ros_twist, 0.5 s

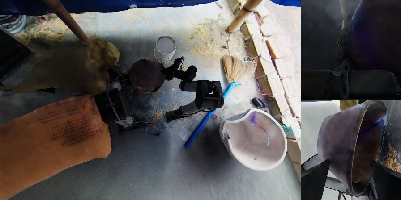R 316 -94 143, 56 83 -4, 1 -6 -100, 78. L 338 101 17, 37 -72 -58, -29 -69 67, 0. Camera 65 80 784, 12 -8 -99, -21 -98 6

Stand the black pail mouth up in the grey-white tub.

right_twist: {linear: {x: -0.001, y: 0.006, z: 0.104}, angular: {x: 0.01, y: 0.00, z: 0.01}}
right_gripper: {position: 0.000}
left_twist: {linear: {x: -0.002, y: -0.001, z: 0.001}, angular: {x: 0.00, y: 0.00, z: 0.00}}
left_gripper: {position: 0.000}
